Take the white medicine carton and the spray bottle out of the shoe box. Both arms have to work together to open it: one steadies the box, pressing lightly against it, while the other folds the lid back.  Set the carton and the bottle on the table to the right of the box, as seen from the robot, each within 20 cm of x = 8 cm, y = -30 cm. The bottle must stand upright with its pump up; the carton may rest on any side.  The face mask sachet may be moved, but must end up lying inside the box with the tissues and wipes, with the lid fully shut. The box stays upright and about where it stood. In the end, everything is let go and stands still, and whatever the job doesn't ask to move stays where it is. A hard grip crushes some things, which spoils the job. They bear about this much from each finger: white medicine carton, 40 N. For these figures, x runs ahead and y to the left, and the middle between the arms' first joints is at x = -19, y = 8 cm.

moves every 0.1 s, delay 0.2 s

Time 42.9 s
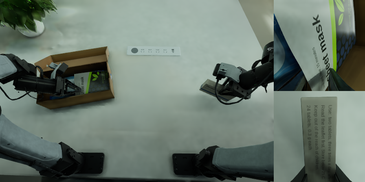C567 R586624302478597509549503587025 L434631308571569514570431484028

R535506498501505500500 L488493498
R529505497501504500500 L489491498
R520508498 L486488498
R513510498501501500500 L486487496
R511511498 L485486496
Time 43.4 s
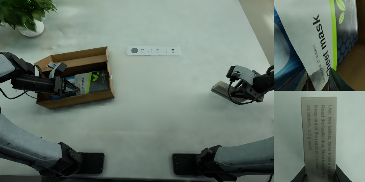C567 R597627301479597511554502584025 L432631308570570513571432483028

R509509498 L489489496
R505509498 L494493496
R501509498 L497495496
R499510497 L497496497
R497511495 L497497499
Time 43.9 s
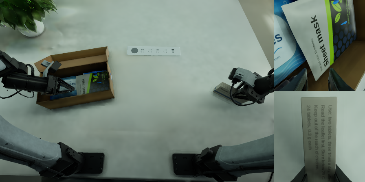C567 R602631302480597512554501584025 L429627308570570513571432483028

R497512495 L496497499
R497512495 L497497500
R497509495 L498498499
R497506494
R497504494
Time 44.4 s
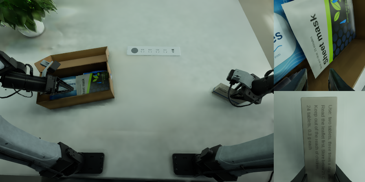C567 R602634302480597512553500584025 L428627307570570512571432483028

R496503494
R496503494
R496503494
R496502494
R496502494
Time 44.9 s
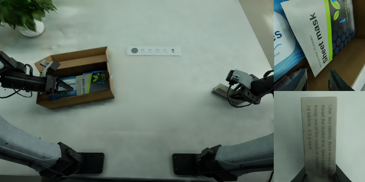C567 R602635302480597513553500585025 L428627307570570511571432483028

R496502494
R496502494
R496502494
R498501497498501501530 L499499500502507503500
R501500500498501501530 L498499499504513505500
R502498501499501501518 L498498498506519508500
R502498502 L500498495506522508500
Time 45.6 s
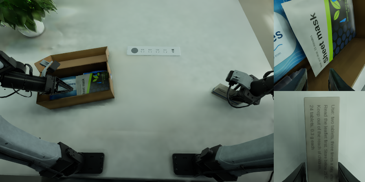C567 R601635302480597513554500584053 L427626308569572511572434479028

R502481502 L501498493505523508500
R503465503 L502499493505523508500
R503463503 L501500493503518506500
R502456499500501499506 L502500493503518506500
R500452493500501500506 L501499494503518507500
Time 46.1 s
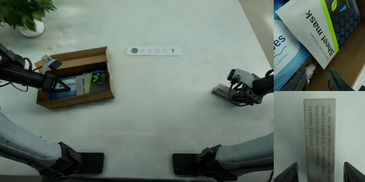C567 R603631303479597512554501584054 L426625307562578501571444457028

R500452492 L501499495503516506500
R501453491 L501498496503515505500
R500459489 L501498496503513505500
R500464489 L501498496503512504500
R500467490 L502498497502511504500
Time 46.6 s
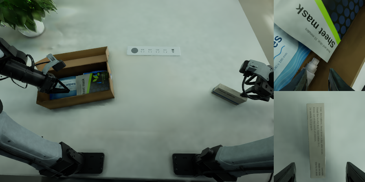C567 R604618302479597512555501584060 L425625306556583494566451443028

R499470492 L502497497502509503500
R498473493 L502496498502508503500
R498477495 L502496498501506502500
R498481496 L502495498503511505500
R499484497 L501494498505516507500
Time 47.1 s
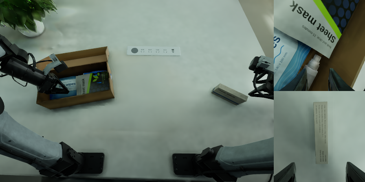C567 R605611300478597511555503584060 L424626305553585490562454436028

R499486498 L501494497507521509500
R500486499 L499492497508523510500
R500487500 L497490497509524511500
R500492500 L496490498510524511500
R500498499 L496490498510525511500
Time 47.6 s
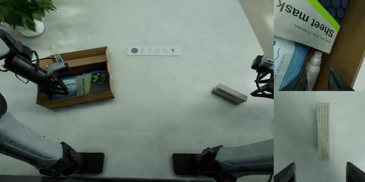C567 R605608299479597512554501584060 L424626304543589484549462421028

L496492499510525511500
L496493499510525511500
L496494499510525511500
L497496498507518509500
L498498498505511506500
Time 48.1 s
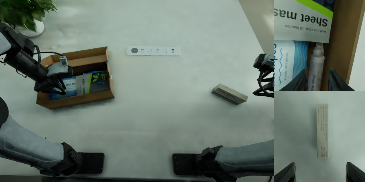C567 R604607299479597513554501584060 L423623304527595483527475407028

L499499499503506504500
L500499499503503502500
L501498499503502502500
L502498499502502502500
L502498500
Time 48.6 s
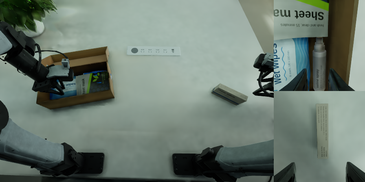C567 R604607299479597513554501584060 L422623304522596483520478404028

L501499501
hold
hold
hold
hold
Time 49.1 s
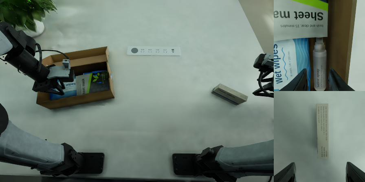C567 R604607299479597512554501584060 L422623304521597484519480404028

hold
L503514498494500502500
L506526497488501504500
L506529497487501504500
L504533495487500503500
L500530494490498502500
L499527493492498501500
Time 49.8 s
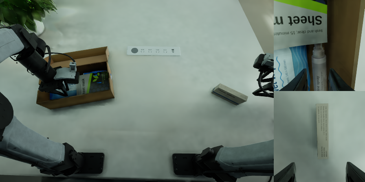C567 R604607299479597513554501584060 L425629303517595475515472405028

L499524494493497501500
L500520495495498500500
L500517496495498500500
L500516496496498500500
L500517495496498500500
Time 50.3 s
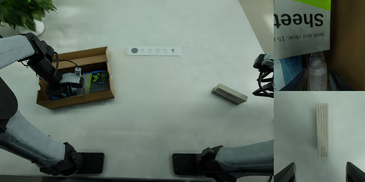C567 R605607299479597513554501584060 L425635301516594471516468407028

L501517494495498500500
L501517495495498500500
L501515496496498499500
L501512496496498499500
L501509496496498499500
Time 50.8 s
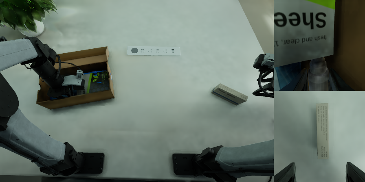C567 R605607299479597513554501584060 L425638301516594470516467407028

L501508497496498499500
L501508497496498499500
L501508497496498499500
L500507498497498500500
L500503499
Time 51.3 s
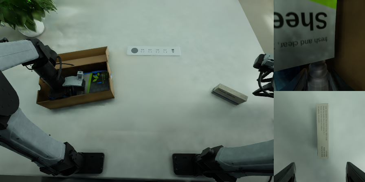C567 R605607299479597513554501584060 L425640300516593468517465408028

hold
hold
hold
L500500499499500500495
L500500499499500500495
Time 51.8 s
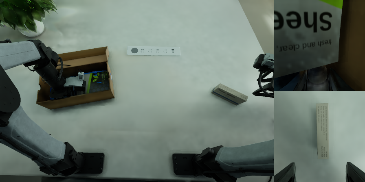C567 R605607299479597512554501584060 L425641300516593467518465408028

L500500499499500500490
L500500499499500500495
L500500499500500500495
L495497499500500500495
L489495498500501500505
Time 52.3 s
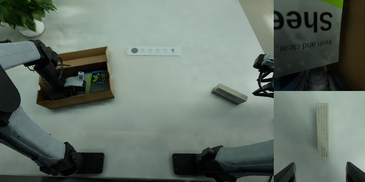C567 R605607299479597512554501584060 L425641300517593467518464408026

L490484501
L491473505
L494457510505502501500
L496445511509503501500
L503435509513503500500
L509426509517502498500
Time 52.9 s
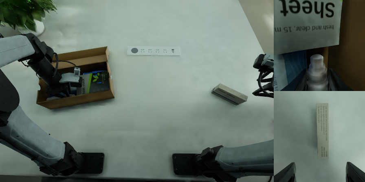C567 R605607299479597512554501584060 L422634303516594469519466408026

L522429507518500494500
L533436505518498490500
L543452504516496486500
L550463506515494484500
L545472507513493485500
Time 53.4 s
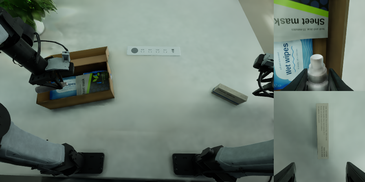C567 R605607299479597512554501584060 L428611307520597488519484403026

L546476508512492484500
L546477510513491483500
L543479512514491485500
L544477513516491484500
L545475516517490484500
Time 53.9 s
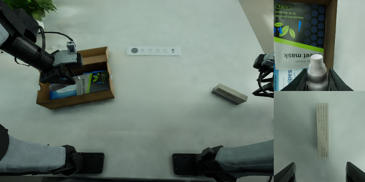C567 R605607299479597512554501584060 L444605307536593499524490404026

L542475516516491484500
L544473518517491484500
L545473518517490483500
L542474517517491484500
L543471519518491483500
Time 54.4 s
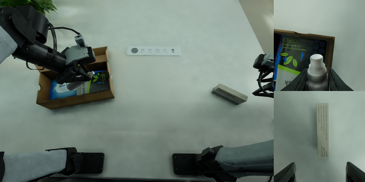C567 R605607299479597512554501584060 L457601309547587512532495405026

L544469521519490482500
L541469521518491482500
L543466521519491481500
L544464523520490481500
L542465521519492482500
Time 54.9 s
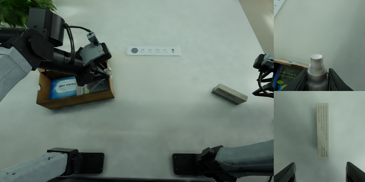C567 R605607299479597512554501584060 L474598311558577527543499410026

L543466521520491482500
L543467523521490482500
L541469521521490483500
L542469522522490483500
L542469523522489482500
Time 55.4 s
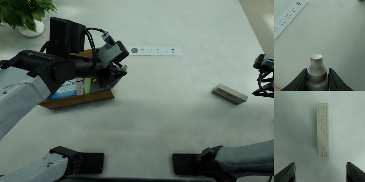C567 R605607299479597512554501584060 L489597312566566536549500413026

L542469521522489482500
L543471521522489482500
L543474521522489482500
L544477520521489482500
L531472519519490483500
